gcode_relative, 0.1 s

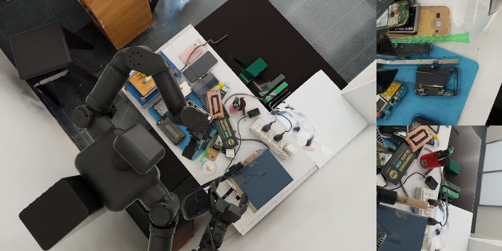R 263 -323 273, 76 25 -60, 30 -95 -2, 103. L 305 -107 52, 6 -13 -99, -38 91 -14, 17. Camera 190 -130 1224, 8 10 -99, 77 -64 0

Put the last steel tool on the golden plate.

T2 G91 G1 X0.1 Y-0.9 Z-4.2 A0.0 B0.0 C0.0 S17.4
